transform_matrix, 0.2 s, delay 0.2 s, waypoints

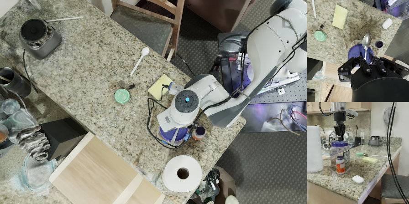R 485 328 195, -2 -1 -100, -91 41 1, 30. Camera 601 573 1401, -1 -27 -96, -100 4 0
matrix: -0.410 -0.912 -0.020 0.485 -0.912 0.410 -0.014 0.328 0.021 0.013 -1.000 0.195; gripper: 0.030

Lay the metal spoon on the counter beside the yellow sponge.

matrix: -0.410 -0.912 -0.007 0.484 -0.912 0.410 -0.002 0.330 0.005 0.005 -1.000 0.192
